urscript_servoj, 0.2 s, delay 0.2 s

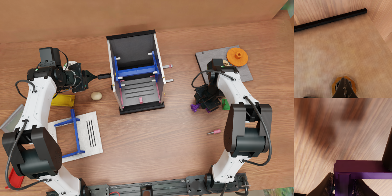R joints -7 111 74 -61 -12 60, 319 -254 53, -11 20 -97, -92 -38 2, 17. L joints 4 110 89 -48 40 -91, 439 175 164, 31 -62 -72, 94 8 33, 0. Camera 54 -9 947, 34 -2 -94, -9 -100 -1
servoj([-0.1208, 1.9454, 1.2989, -1.0712, -0.2065, 1.0544]) # right
rq_move(209) # right
servoj([0.0766, 1.9201, 1.5489, -0.8382, 0.6895, -1.5865]) # left
rq_move(255) # left

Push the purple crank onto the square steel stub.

servoj([-0.0071, 1.9482, 1.6508, -1.2466, -0.1677, 1.4067]) # right
rq_move(255) # right
